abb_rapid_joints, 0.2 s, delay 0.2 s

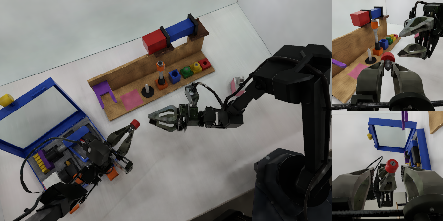R joints 11 36 49 -47 -87 94, 352 -50 149, 52 85 0, -4 2 -100, 45. L joints -16 29 46 53 -69 -11, 357 27 145, 41 -89 -21, -91 -42 -4, 11. Camera 153 15 763, 31 -17 -94, -51 -86 -1
T_ROB_R: MoveAbsJ [10.9,36.0,49.2,-46.6,-87.1,94.3], vmax, fine, tool0;
T_ROB_R: g_MoveTo 45.1;
T_ROB_L: MoveAbsJ [-15.5,28.8,45.9,53.5,-69.3,-11.3], vmax, fine, tool0;
T_ROB_L: g_MoveTo 10.6;

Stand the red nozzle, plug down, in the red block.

T_ROB_R: g_MoveTo 44.0;
T_ROB_L: MoveAbsJ [-14.6,33.2,42.3,56.2,-75.4,-11.9], vmax, fine, tool0;
T_ROB_L: g_MoveTo 0.0;
